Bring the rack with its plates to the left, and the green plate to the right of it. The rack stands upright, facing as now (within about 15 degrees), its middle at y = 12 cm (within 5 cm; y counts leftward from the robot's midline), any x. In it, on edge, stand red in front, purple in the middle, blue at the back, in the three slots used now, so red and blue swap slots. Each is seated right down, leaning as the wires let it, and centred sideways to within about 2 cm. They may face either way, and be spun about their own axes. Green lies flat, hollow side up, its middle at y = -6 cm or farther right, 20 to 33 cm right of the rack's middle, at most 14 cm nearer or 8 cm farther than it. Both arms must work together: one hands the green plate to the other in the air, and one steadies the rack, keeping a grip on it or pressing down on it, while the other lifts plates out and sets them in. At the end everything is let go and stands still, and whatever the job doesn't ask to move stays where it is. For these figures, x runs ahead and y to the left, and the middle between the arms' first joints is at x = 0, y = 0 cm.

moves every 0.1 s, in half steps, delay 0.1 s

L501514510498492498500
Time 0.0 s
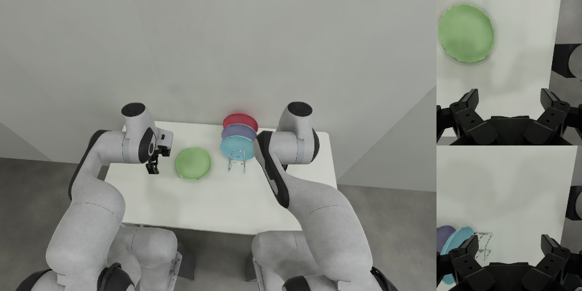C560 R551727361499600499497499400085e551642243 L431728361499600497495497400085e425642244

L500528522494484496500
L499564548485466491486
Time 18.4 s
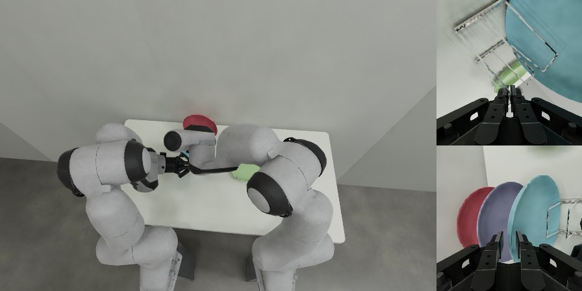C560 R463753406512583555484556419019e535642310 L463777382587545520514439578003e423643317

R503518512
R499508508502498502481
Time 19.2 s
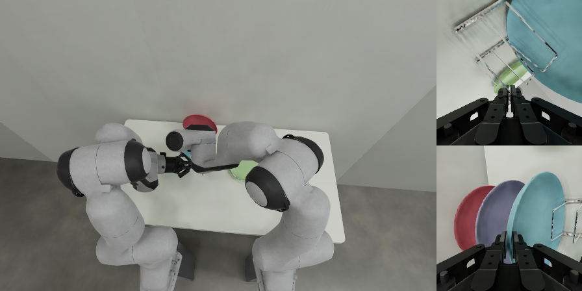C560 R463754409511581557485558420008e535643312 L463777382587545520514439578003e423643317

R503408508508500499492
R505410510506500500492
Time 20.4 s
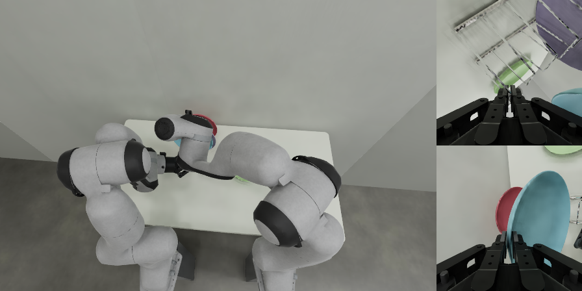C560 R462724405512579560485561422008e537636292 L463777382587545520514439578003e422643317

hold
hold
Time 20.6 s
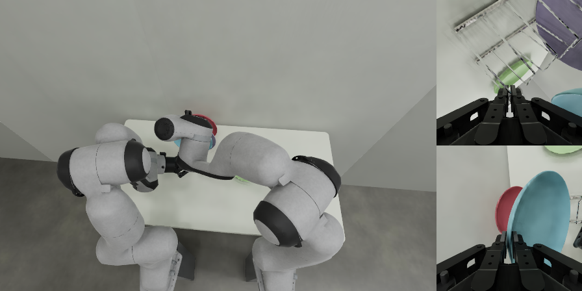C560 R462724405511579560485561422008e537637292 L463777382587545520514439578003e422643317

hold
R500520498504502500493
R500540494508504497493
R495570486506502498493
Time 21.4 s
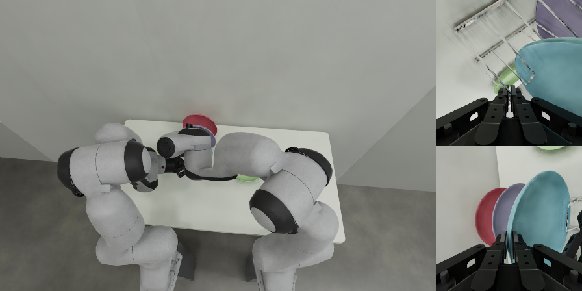C560 R462743401514577562485564424008e535639301 L463777382587545520514439578003e422643317

R496564494
R496540496
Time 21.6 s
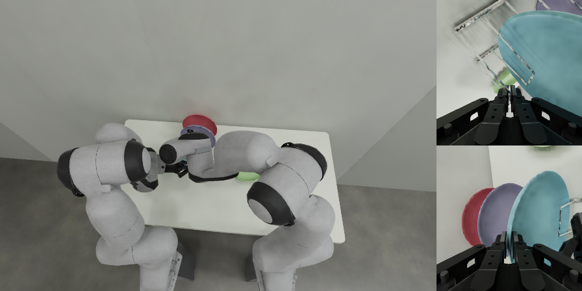C560 R462751400514577562485564424008e534640305 L463777382587545520514439578003e422643317

R498524496
R498508498502500500514
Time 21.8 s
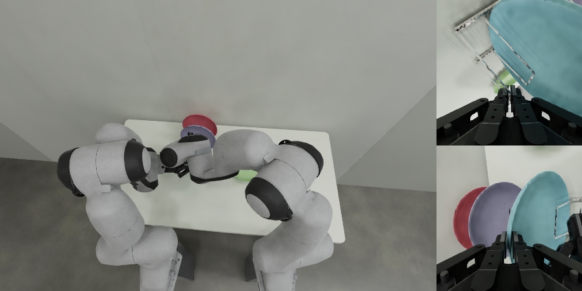C560 R461755400513577563485564425008e534642307 L463777382587545520514439578003e422643317

R498504498502500500512
R498502500500500500511
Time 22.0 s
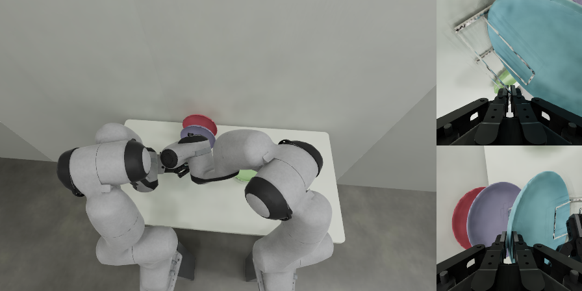C560 R461756399513577563485564425012e533642307 L463777382587545520514439578003e422643317

hold
hold
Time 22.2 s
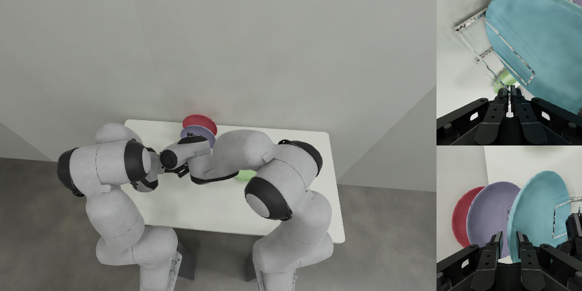C560 R461756399513576563485565425020e533642308 L463777382587545520514439578003e422643317

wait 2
R497480482
R493456462
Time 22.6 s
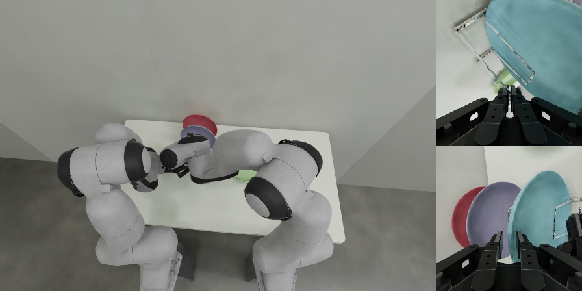C560 R461755399513577563485564425019e534641307 L463777382587545520514439578003e422643317

R496440470
R501446492498500500500
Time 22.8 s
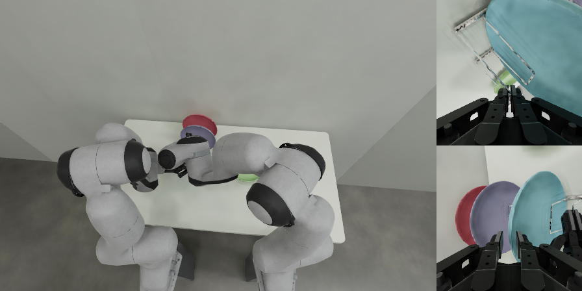C560 R460750396513577563485564425019e534640302 L463777382587545520514439578003e422643317

R513476563494500500500
R518494613492498503500
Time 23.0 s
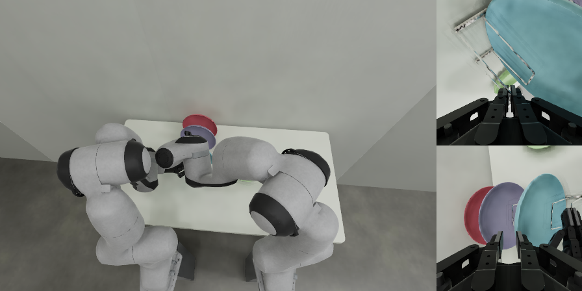C560 R460745397513577562485564425019e535639300 L463777382587545520514439578003e422643317

R518504637492498503500
R513502629492498503500
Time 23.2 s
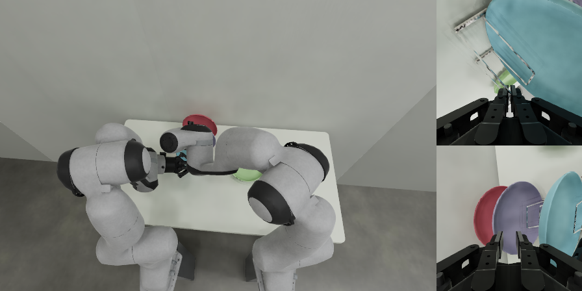C560 R463745410512579560484561422019e535641307 L463777382587545520514439578003e422643317

R508498614494498500500
R510504608
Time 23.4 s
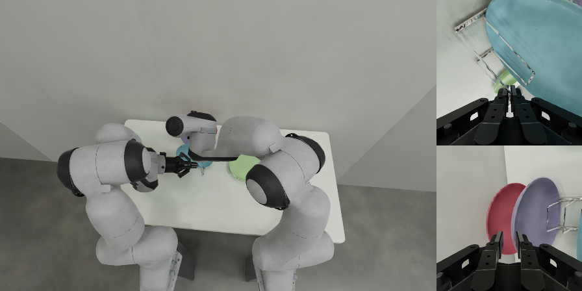C560 R464745423511581558484559421019e536645316 L463777382587545520514439578003e422643317

R508516578
R503516546
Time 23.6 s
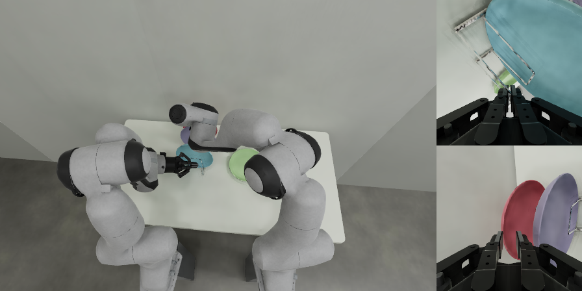C560 R466746434511582557484558420019e536649322 L463777382587545520514439578003e422643317

R497504512
R498496504
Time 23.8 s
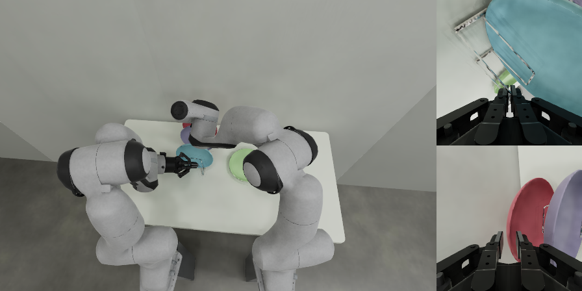C560 R466748437510582557485558420019e535651325 L463777382587545520514439578003e422643317

hold
hold
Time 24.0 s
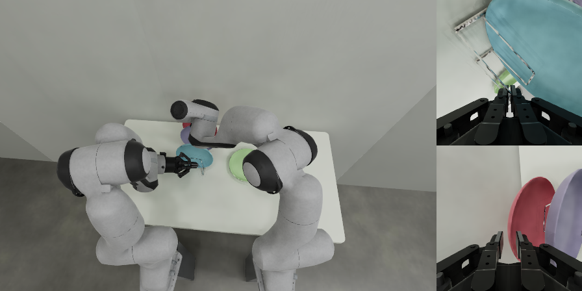C560 R466747438510582557485558420019e535651325 L463777382587545520514439578003e422643317

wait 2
R499516512
R496532522500498500500
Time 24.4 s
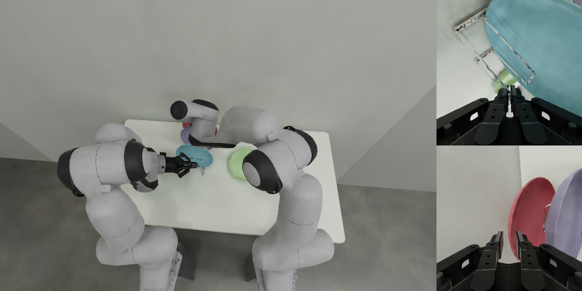C560 R466747438511581557485558420019e535652326 L463777382587545520514439578003e422643317

R496542530
R500536530
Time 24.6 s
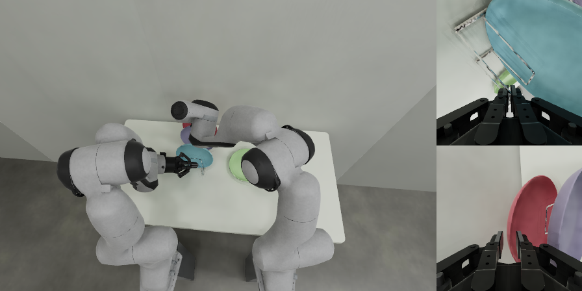C560 R466752440510582557485558420019e534654328 L463777382587545520514439578003e422643317

R503522520
R499516512
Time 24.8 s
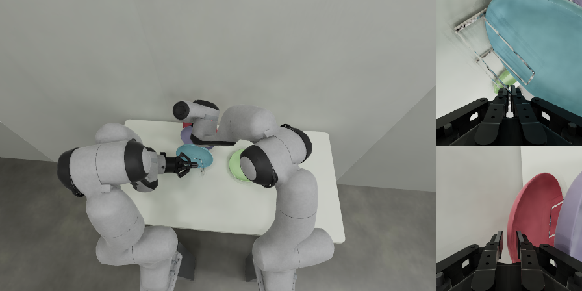C560 R466755443510582557486558420019e534656331 L463777382587545520514439578003e422643317

R498508506500500500481
R498502504500500500481
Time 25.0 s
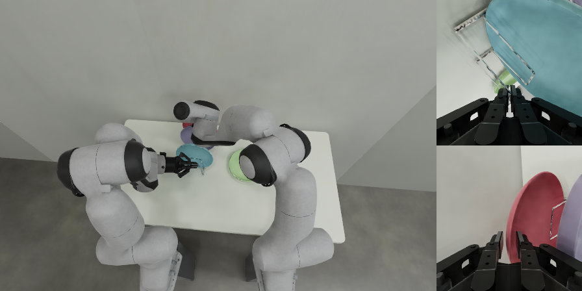C560 R466757444510582557486558420017e534657332 L463777382587545520514439578003e422643317

R500500502500500500484
R500502500500500500492
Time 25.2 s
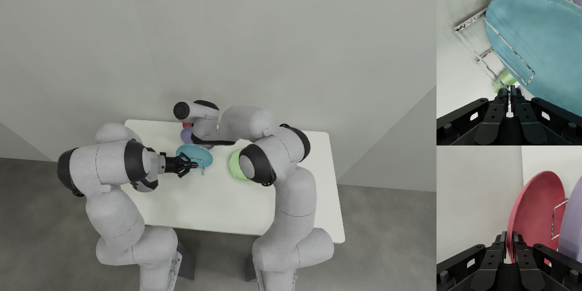C560 R466757444510582557486558420008e533658333 L463777382587545520514439578003e422643317

R500472504502500500492
R500442506504500500492
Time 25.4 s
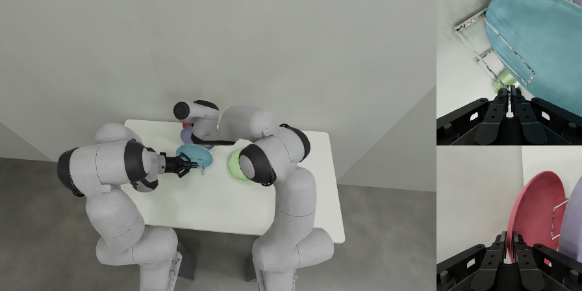C560 R466756444510582557486558420008e534657332 L463777382587545520514439578003e422643317

R501404512508500499492
R503394512508500499493
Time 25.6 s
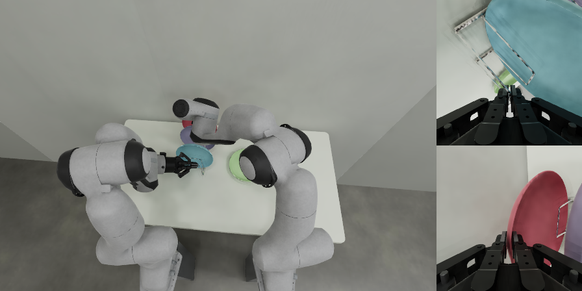C560 R466749446510580559486560421007e534656330 L463777382587545520514439578003e422643317

R503404510506500500493
R503406512504500500493
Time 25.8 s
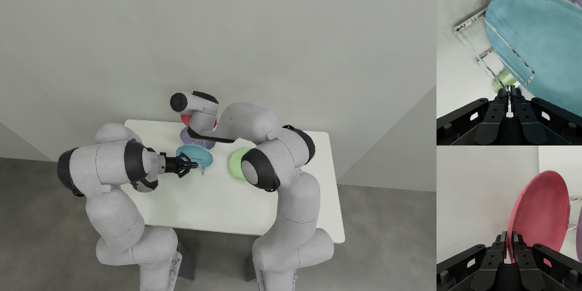C560 R466738447511578562486563423007e535652327 L463777382587545520514439578003e422643317

R502390506
R500378498
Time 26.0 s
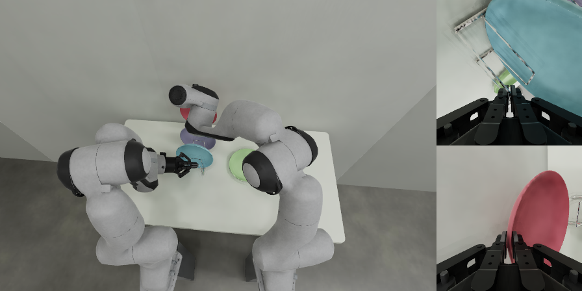C560 R466727449511577563486564424007e535650324 L463777382587545520514439578003e422643317

R499376484
R498382472
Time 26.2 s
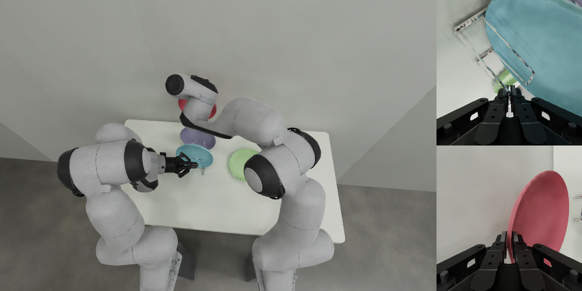C560 R466714448511577563486564425007e536648320 L463777382587545520514439578003e422643317

R495430426
R490470388496502500493
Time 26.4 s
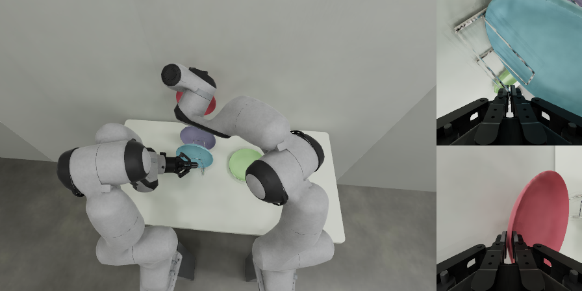C560 R466702444511577563486564424007e536644315 L463777382587545520514439578003e422643317

R490516368494502498493
R491526380
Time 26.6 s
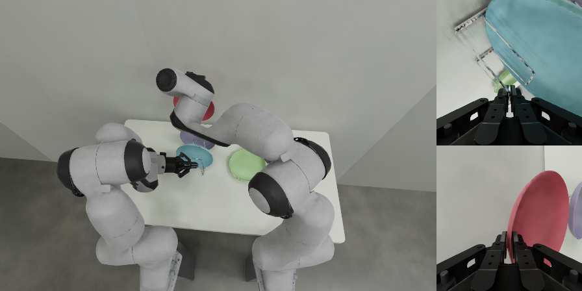C560 R464701432511578562486563423007e537640306 L463777382587545520514439578003e422643317

R497548428
R500568466
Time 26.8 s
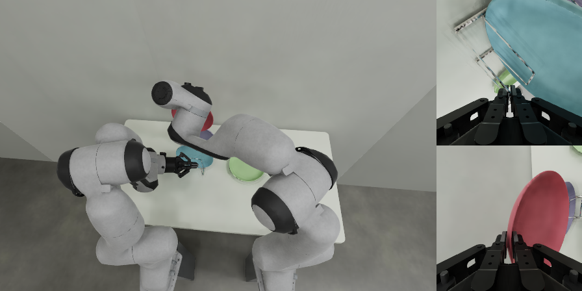C560 R463704420512579561486562423007e537638298 L463777382587545520514439578003e422643317

R502548498
R502512504
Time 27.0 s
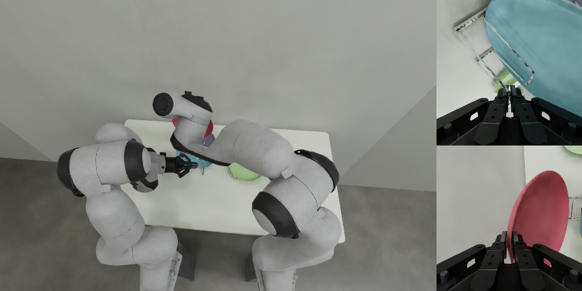C560 R463711418512579560486561422007e537638297 L463777382587545520514439578003e422643317

R500486500
R500494496
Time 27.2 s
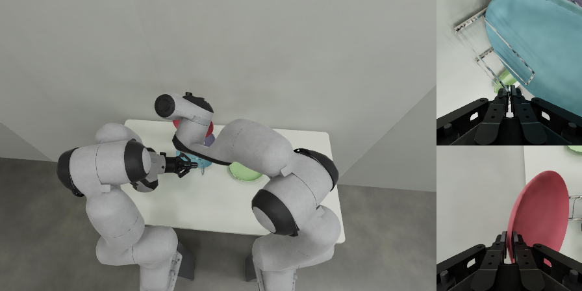C560 R463711418512578561486562423007e537638298 L463777382587545520514439578003e422643317

R500504498
hold
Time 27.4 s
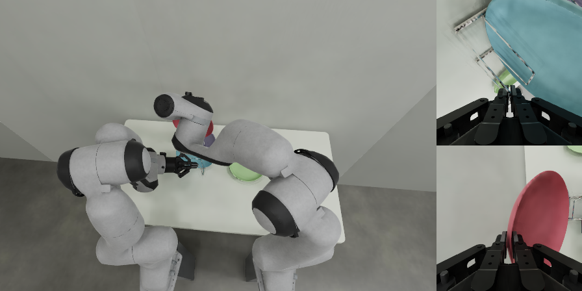C560 R463711418512578561486562423007e537638297 L463777382587545520514439578003e422643317

hold
hold
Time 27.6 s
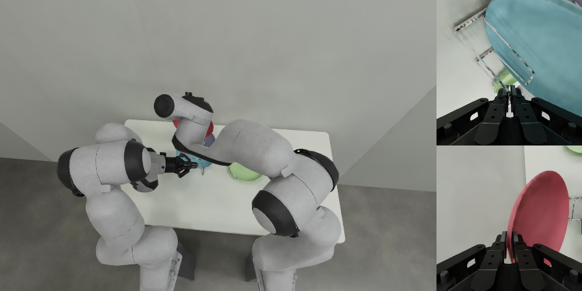C560 R463711418512578561486562423007e537638297 L463777382587545520514439578003e422643317

R499520492
R497540484
R497572480
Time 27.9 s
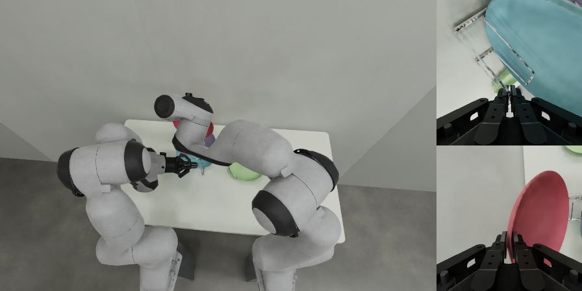C560 R463713417512579560486562423007e537638298 L463777382587545520514439578003e422643317

R497584482
R499590484
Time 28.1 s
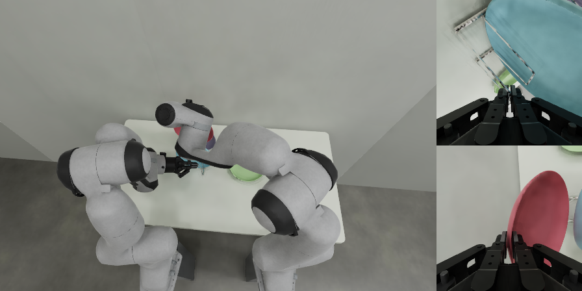C560 R463721415512579560486561422007e537638299 L463777382587545520514439578003e422643317

R499588484
R497588484
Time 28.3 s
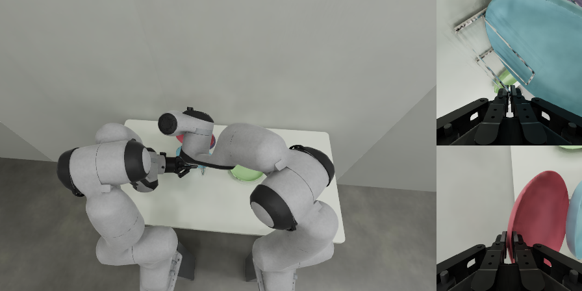C560 R463731413512579560486561422007e536639302 L463777382587545520514439578003e422643317

R497590484
R497582488
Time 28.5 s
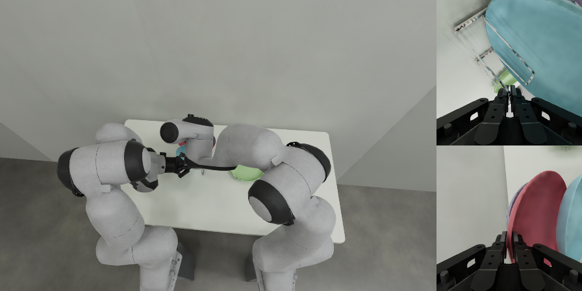C560 R463741411512579560486561422007e535640305 L463777382587545520514439578003e422643317

R499572492
R498544496
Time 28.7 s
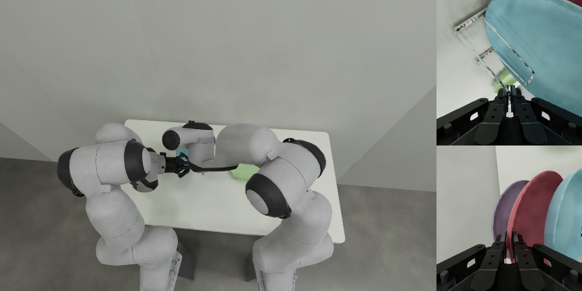C560 R462749410512579560486561422007e534642309 L463777382587545520514439578003e422643317

R498526496
R498500498500500500514
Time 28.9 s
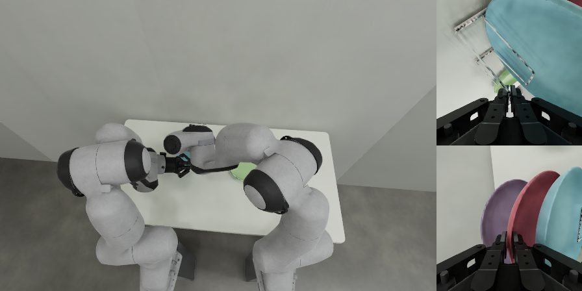C560 R462754409512579560486561422007e534643311 L463777382587545520514439578003e422643317

R500490498500500500508
R499484492500500500511
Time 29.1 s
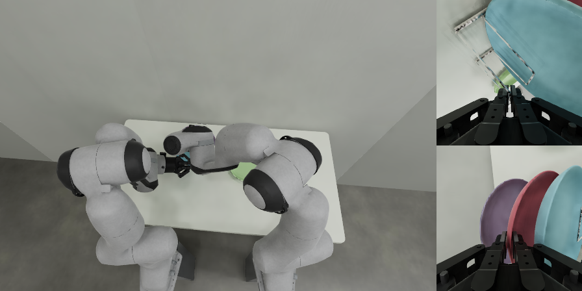C560 R462754409512579560486561422012e534643311 L463777382587545520514439578003e422643317

R499480484
R498470474
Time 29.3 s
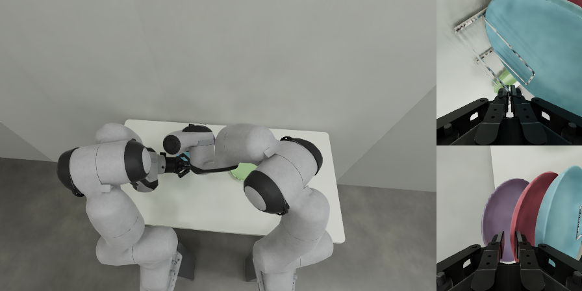C560 R462752408511579560486561422018e534643310 L463777382587545520514439578003e422643317

R498462466
R497468458
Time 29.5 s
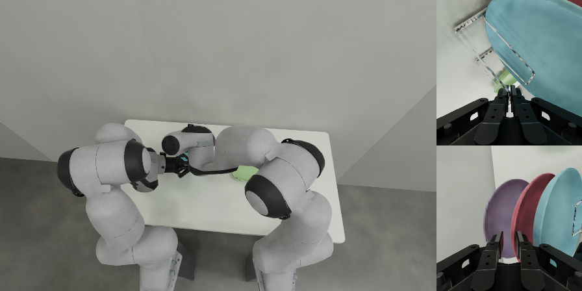C560 R461749406511579561485562423019e534641307 L463777382587545520514439578003e422643317

R497480452496500500500
R496506448492500501500
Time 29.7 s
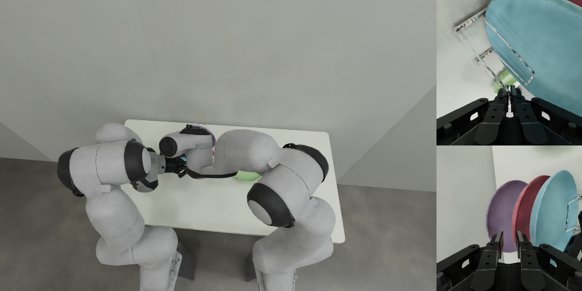C560 R460746402511579560485561422019e535640302 L463777382587545520514439578003e422643317

R498516448492500503500
R500514468
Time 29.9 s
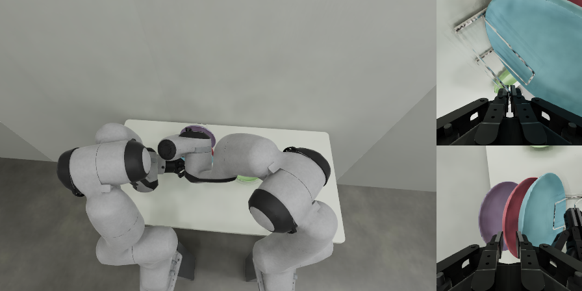C560 R460746396511581558485559421019e535639300 L463777382587545520514439578003e422643317

R503504488
R502496504
